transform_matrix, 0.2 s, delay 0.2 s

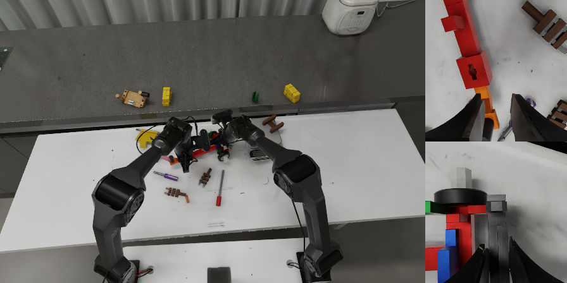R 464 -53 46, 34 16 -93, 39 -92 -2, 17. L 365 104 97, 14 2 -99, -98 -10 -14, 22. Camera -98 10 933, 53 -1 -85, -5 -100 -2
right matrix: 0.856 0.388 0.343 0.464 0.353 -0.922 0.162 -0.053 0.378 -0.018 -0.925 0.046; gripper: 0.017
left matrix: 0.101 -0.985 0.141 0.365 -0.995 -0.100 0.016 0.104 -0.002 -0.142 -0.990 0.097; gripper: 0.022

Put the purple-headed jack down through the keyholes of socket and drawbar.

right gripper: 0.000
left matrix: -0.125 -0.974 0.191 0.345 -0.966 0.163 0.202 0.110 -0.228 -0.159 -0.961 0.083; gripper: 0.038
